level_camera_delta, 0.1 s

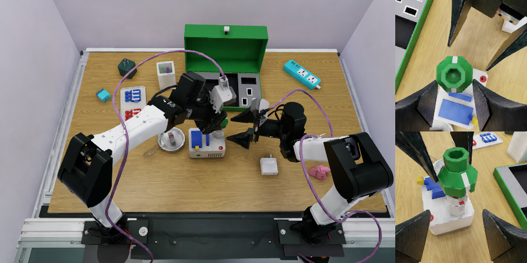R 115 820 479, -97 8 23, 23 0 97, 70. L 63 786 487, 74 61 29, 35 3 -94, 47. Camera 947, 0 87 49, 100 0 0

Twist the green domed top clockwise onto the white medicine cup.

R501500501500501500501 L499511498498505502455
